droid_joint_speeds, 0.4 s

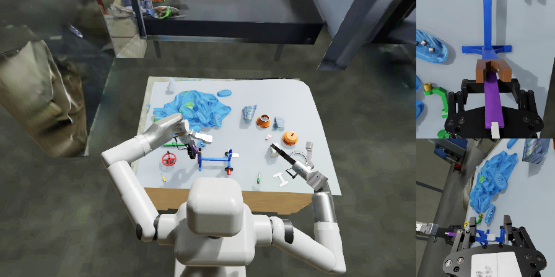R joints -29 54 28 -107 111 40 12, 438 -321 236, 78 60 -19, 18 -51 -84, 40. L joints -99 36 109 -86 -38 40 -61, 451 111 136, -1 -23 -97, -100 1 1, 64. Camera -122 19 1243, 51 1 -86, 3 -100 1

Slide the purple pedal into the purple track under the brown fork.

[0.00, 0.00, 0.00, 0.00, 0.00, 0.00, 0.00, 0.43, -0.03, 0.06, 0.02, -0.04, 0.02, 0.00, -0.02, 0.27]
